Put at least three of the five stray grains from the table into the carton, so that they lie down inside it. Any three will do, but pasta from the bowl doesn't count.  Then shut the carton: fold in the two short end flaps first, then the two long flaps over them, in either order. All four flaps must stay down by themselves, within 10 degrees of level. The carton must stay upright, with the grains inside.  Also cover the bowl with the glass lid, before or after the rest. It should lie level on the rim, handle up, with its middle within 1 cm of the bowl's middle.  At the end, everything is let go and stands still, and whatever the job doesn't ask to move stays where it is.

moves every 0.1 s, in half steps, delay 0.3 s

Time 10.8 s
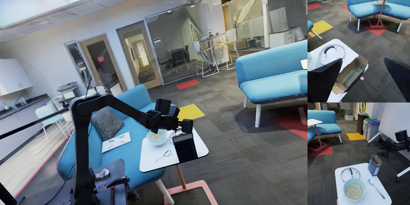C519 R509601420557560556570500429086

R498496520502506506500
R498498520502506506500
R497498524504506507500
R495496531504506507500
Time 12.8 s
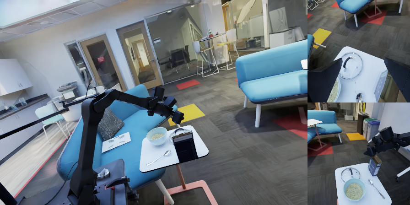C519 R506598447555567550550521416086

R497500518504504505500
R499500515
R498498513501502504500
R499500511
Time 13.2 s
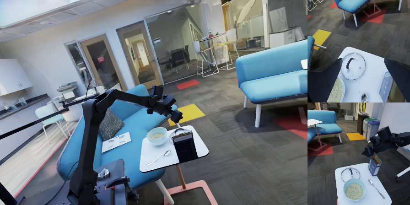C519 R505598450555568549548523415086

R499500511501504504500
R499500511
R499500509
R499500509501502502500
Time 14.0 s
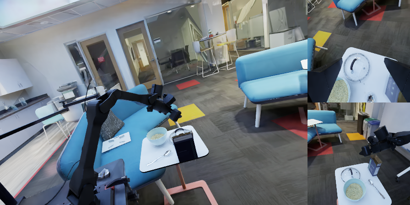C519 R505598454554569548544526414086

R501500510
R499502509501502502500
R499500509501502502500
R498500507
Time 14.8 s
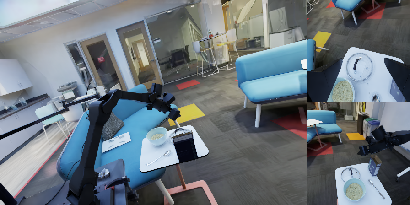C519 R504598458553571547540528413086

hold
R499514509504504505500
R498552532513510515500
R492598555521518527500
R486632568526524536500
R479640566527526538500
R477626552523524533500
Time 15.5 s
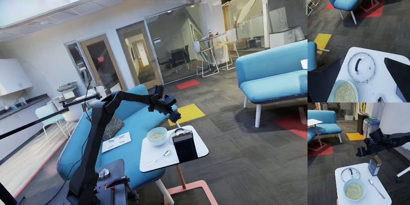C519 R504604461551571548533535412086

R483582531515516520500
R494532513507506508500
R499502504
R501496502
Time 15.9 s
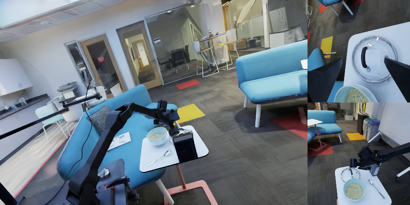C519 R500631472543574551507553416086

hold
hold
R507508508500500500464
R511516513500500500464
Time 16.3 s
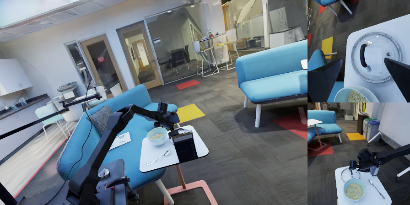C519 R499633473543574551505555417086

R512522517500500500477
R507516508
R509514510500500500491
R511518513500500500482
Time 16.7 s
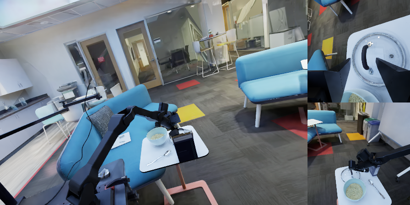C519 R501635475543574552505555417047

R511518513
R507516508
R507512508500500500494
R504508505500500500466
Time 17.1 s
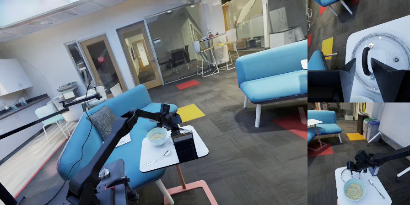C519 R503637477543574552505555417030

R501506502498498501468
R498502501498500501487
R500500500500500500490
R498502501500500500490
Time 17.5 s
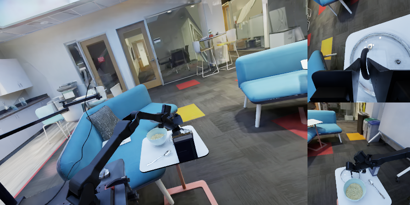C519 R504640478543574552505555417012

R499504498500500500490
R498494501
R501484502
R500476500
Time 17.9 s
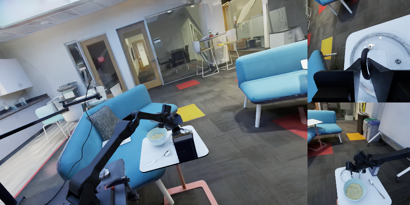C519 R504640478543574552505555417011

R501468502
R501466502
R506466500
R513468494
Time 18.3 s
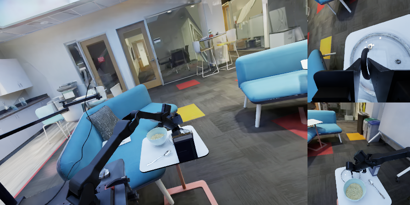C519 R504639478542575551505554416011

R514468491
R516468491
R511474494
R508472498
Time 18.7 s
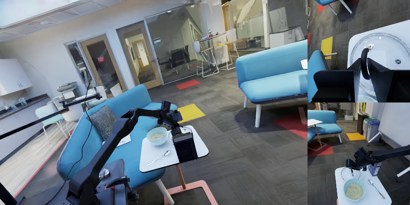C519 R505633477542575551505554416011

R504466499
R504460501
R504458501
R504470501
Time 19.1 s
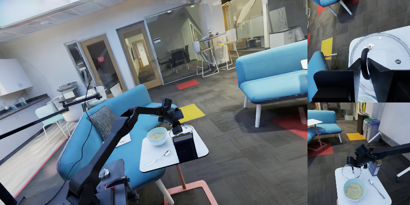C519 R507630476542575550504554416011

R496474501
R492470502
R488468502
R486464502
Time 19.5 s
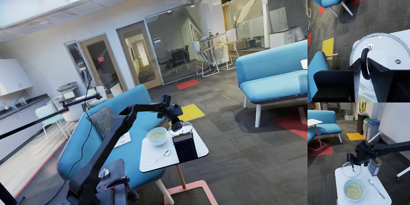C519 R507623476542575551504554416011

R490472501
R496482501
R501490502
R503494501
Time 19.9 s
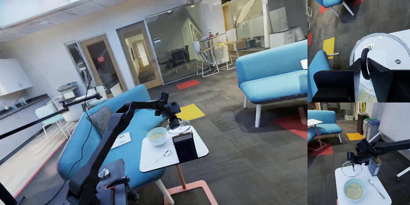C519 R504618476542575551505554416011

R503494501
R503494501
R503492501
R503494501
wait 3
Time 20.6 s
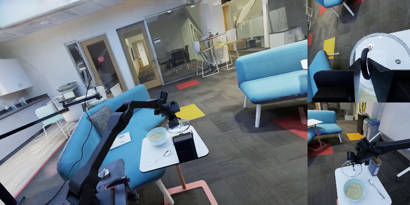C519 R504617476542575551505554416011

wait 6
R481502506
R438504516501508502490
R381508528499512504490
R341510528499516504490
R337506515501516502490
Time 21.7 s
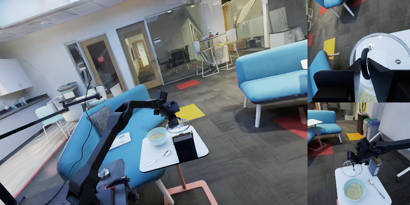C519 R504617476543575551505555416011

R361506499502514499490
R412502493502510499490
R467502494
hold
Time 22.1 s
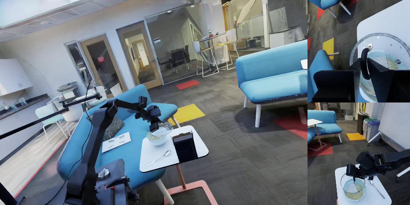C519 R472618481547575546496554416011

hold
hold
hold
hold
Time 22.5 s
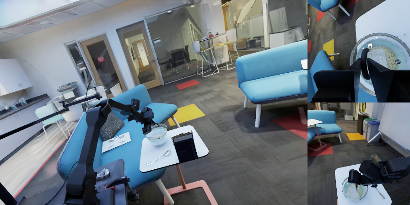C519 R465618480549574545493555417011

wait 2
R503510501
R503522501
R503528501
R502528499
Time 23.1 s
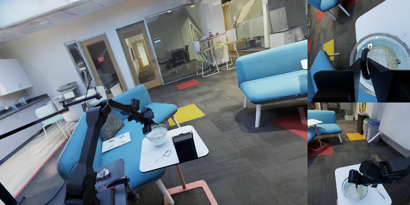C519 R465618480549574545493555417011

R500518500
R501514502
R499512503
R498510501500498500516
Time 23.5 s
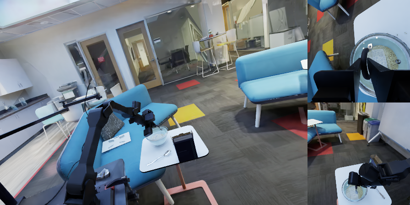C519 R465622480549574545493555417011

R499506498498500501516
R497504499498500501517
hold
R495496491
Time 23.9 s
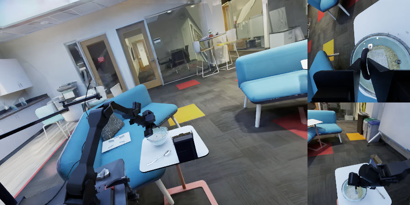C519 R465624481550574546493556417020

R491486486
R490480482
R488480483
R494488489
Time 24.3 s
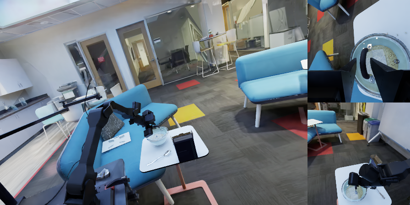C519 R465623480550574545494555417028

R495490491498500501486
R493488490498500501486
R495492491
R499500496500500500506
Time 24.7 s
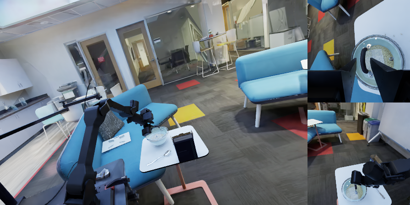C519 R463619478550574546494555417028

R497504499
R497504499
hold
hold
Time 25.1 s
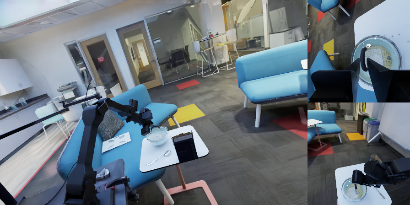C519 R463617476550574545494555417014

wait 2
R501504497501502504500
R506508492503508510500
R510512486506516517500
R516518478510524526500
R519522473512530532500
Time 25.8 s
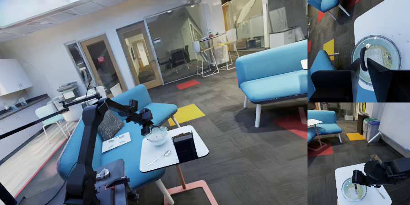C519 R463617476549574545493555417014

R521526466514536537500
R520526464515542541500
R519528460516546543500
R518528458513548542500
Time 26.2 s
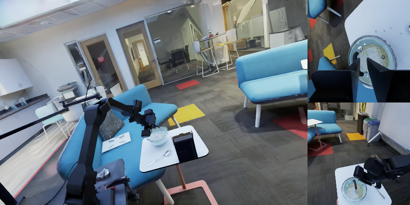C519 R466620472544579542472557423014

R515526462511546541500
R514522464510544539500
R509518468509542535500
R507514470507536529500
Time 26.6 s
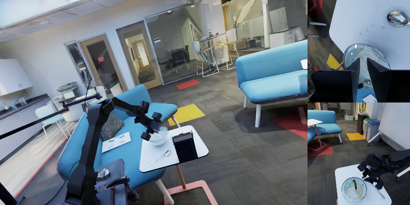C519 R470626463533587537430549448014

R505512477505526522500
R502508487502516514500
R501502496502506506500
hold
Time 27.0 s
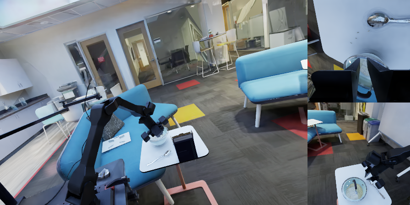C519 R472629457524591534410534473014

hold
hold
hold
R502508499501504504500
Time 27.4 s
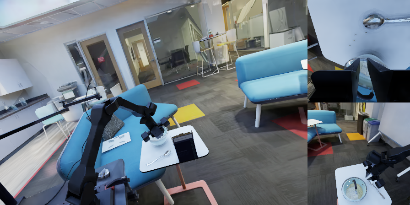C519 R473630456522592534407530478014

R511532494502518514500
R521562487504536526500
R526580481505548536500
R524586477506550538500
R521572481506544532500
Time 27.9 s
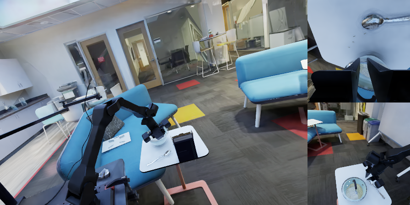C519 R474633455519592533404525486014

R512550486503528522500
R505520496501512510500
hold
hold
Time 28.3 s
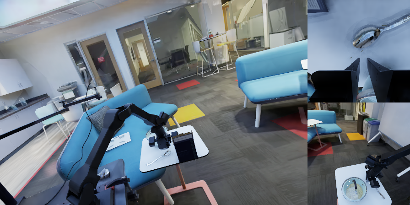C519 R478649450509595531402503518014

hold
hold
R500508500
R501514502
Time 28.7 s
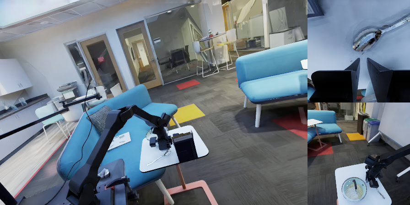C519 R479650450507595531402500521014

R501516502
R501516504
R501510504
R499510503
R501508502
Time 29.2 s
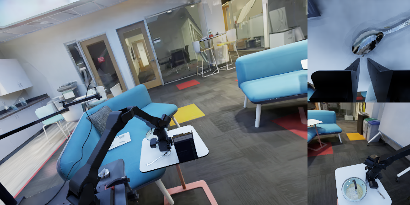C519 R479652450507595531402500521014

R501506502
R501504502500500500495
R498504501500500500495
hold
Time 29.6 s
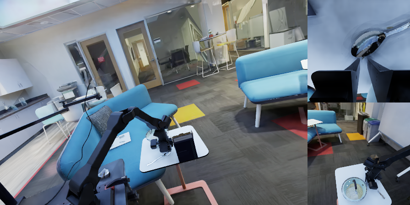C519 R479654451507595531402500521014

hold
R499504498
hold
hold
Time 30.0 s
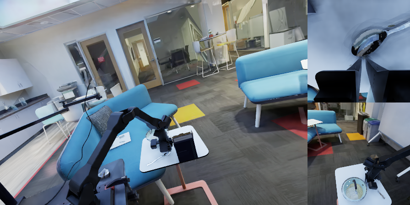C519 R479654451508595532402501521008

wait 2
R500500500500500500495
R500500500500500500495
R501488497
R501476496
R498472492
R497478499
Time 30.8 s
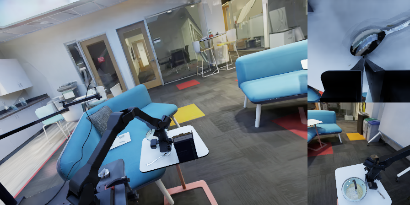C519 R478654451507594532402500521000

R499488503
R501496502
R501496502
R501494502
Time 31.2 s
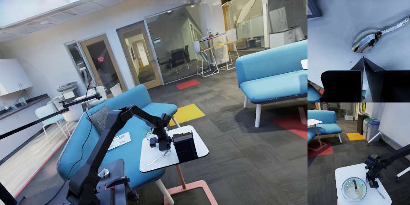C519 R478651450507595531402500521000

R499496503
hold
hold
hold
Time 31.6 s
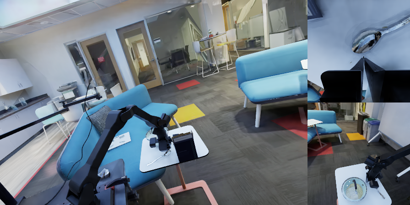C519 R478651450507595531402500521000

hold
R497478497496492493500
R484428488489470478500
R472392478484452469500
R474408477485458473500
R486456488494480487500
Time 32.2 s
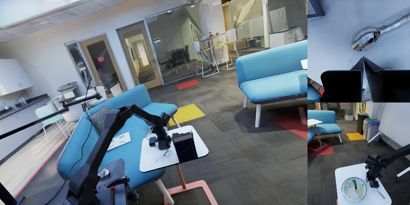C519 R478647450509595530401504517000

R496494493
R501504496
hold
hold
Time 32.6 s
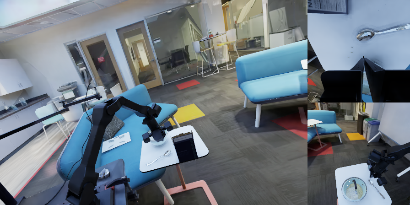C519 R474632447516595526402518493000

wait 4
R502498499499498498500
R506492498496492495500
R513486494493486492500
R522478491491478486500
R527472487490472482500
R532466483487466479500
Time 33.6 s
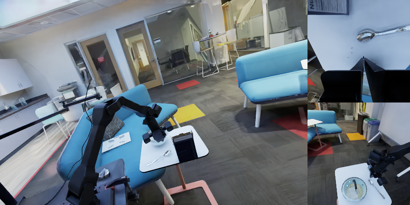C519 R475632447516595526402519490000

R536462480483462478500
R537458478480460477500
R538454475479458475500
R538452473477456476500
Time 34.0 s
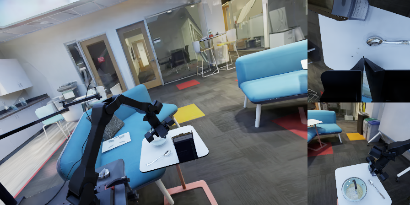C519 R480626444522595523409528468000

R538452469474456477500
R536452467472458478500
R533452471472458479500
R531454471474462483500
